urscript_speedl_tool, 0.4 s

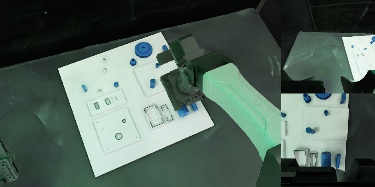R 127 701 287, -10 96 25, 91 -2 42, 51. L -306 545 93, -24 66 72, 95 0 32, 73. Camera 767, 0 91 42, 100 0 0

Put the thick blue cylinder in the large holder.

speedl(in_tool([0.004, 0.000, 0.028, -0.01, -0.03, 0.00]), a=5) # right
rq_move(76) # right
speedl(in_tool([0.000, 0.000, 0.000, 0.00, 0.00, 0.00]), a=5) # left
rq_move(3) # left
